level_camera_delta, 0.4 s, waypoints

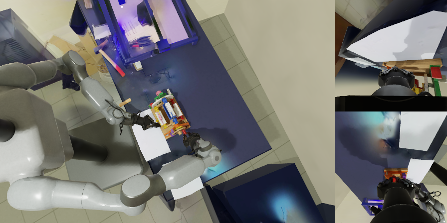R 102 1220 186, -23 86 44, -89 0 -46, 16. L -34 1315 245, 86 49 -15, 8 15 98, 0. Camera 1344, 0 97 25, 100 0 0

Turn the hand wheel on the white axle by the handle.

R500499501500500500517 L497505499500501501500
